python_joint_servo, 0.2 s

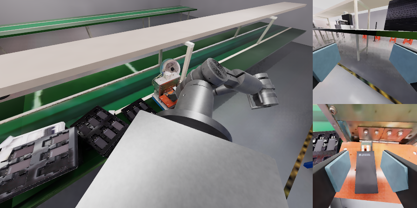R joints 29 -58 99 108 -39 -23 -87, 158 -691 167, 62 -34 -71, -49 -87 -1, 49. L joints -80 -93 129 -14 -38 -88 11, 330 399 -23, 100 0 -2, 0 -100 1, 82. Torso joints 28. Base. Head -67 50. Camera 38 -57 784, 24 -60 -76, -92 -39 1
right.servo_j([0.504, -1.007, 1.721, 1.881, -0.684, -0.407, -1.516])
right.gripper.move(0.049)
left.servo_j([-1.391, -1.617, 2.246, -0.241, -0.658, -1.537, 0.183])
left.gripper.move(0.082)
torso.move(0.028)
base.move(0.000, 0.000, 0.000)
head.move(-1.167, 0.877)

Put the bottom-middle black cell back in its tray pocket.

right.servo_j([0.509, -1.012, 1.720, 1.872, -0.687, -0.399, -1.517])
right.gripper.move(0.047)
